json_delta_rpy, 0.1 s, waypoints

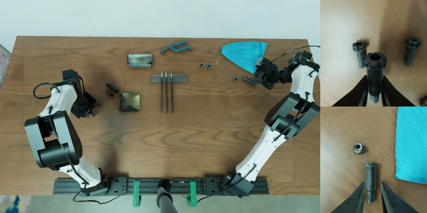R 488 -441 56, 37 44 -82, 83 -55 8, 20. L 319 341 45, 1 1 -100, 76 -65 0, 17. Camera 33 34 909, 34 -2 -94, 0 -100 2

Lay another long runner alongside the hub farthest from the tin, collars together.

{"right": {"position": {"x": 0.2, "y": 0.3, "z": 0.5}, "rotation": {"roll": -0.7, "pitch": -0.4, "yaw": 0.2}}, "left": {"position": {"x": 11.1, "y": 7.9, "z": 6.6}, "rotation": {"roll": 0.3, "pitch": -2.2, "yaw": 1.8}, "grip": 0.00}}
